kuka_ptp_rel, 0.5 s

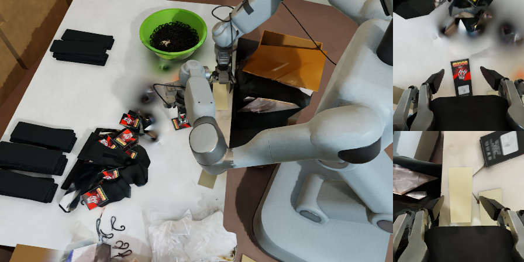R joints 27 63 -105 71 32 3 -47, 479 -148 41, -10 17 -98, 86 51 0, 83. L joints -3 -68 56 -73 -148 -9 -72, 575 90 77, 20 4 -98, 70 -71 11, 82. Camera 151 695 1192, 24 -45 -86, -87 -49 1

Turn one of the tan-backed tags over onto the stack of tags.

R: GRIP(81.9)
L: PTP_REL {A1 6.70, A2 20.17, A3 -8.54, A4 -20.94, A5 1.52, A6 9.66, A7 15.12}
L: GRIP(81.9)
